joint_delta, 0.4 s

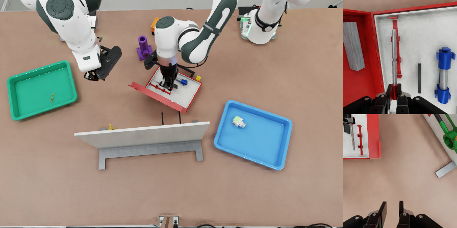R joints 63 -9 -28 -127 -4 119 -24, 411 -248 274, 0 0 -100, 88 -47 -1, 25. L joints -54 26 -4 -115 27 144 43, 376 17 85, 25 4 -97, -82 53 -19, 12. Camera 850 35 1043, -33 -1 -94, 0 100 -1

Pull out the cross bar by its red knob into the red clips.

R503509496507501501500501 L496522504515499515478488
